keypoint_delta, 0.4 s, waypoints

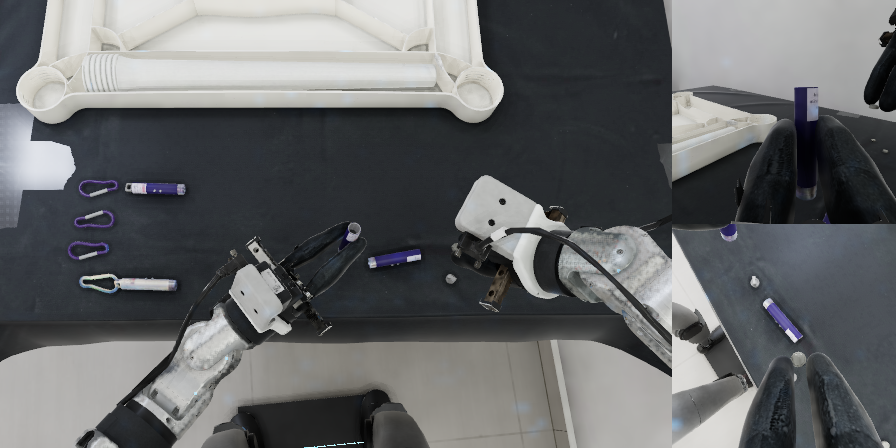R 143 587 136, -50 82 28, 47 -1 88, 7. L 25 586 143, 77 -19 61, 62 0 -79, 12. Camera 719, 3 96 26, 100 -3 0

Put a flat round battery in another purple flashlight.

R478484496501501501496501493 L506510490487482512501482493
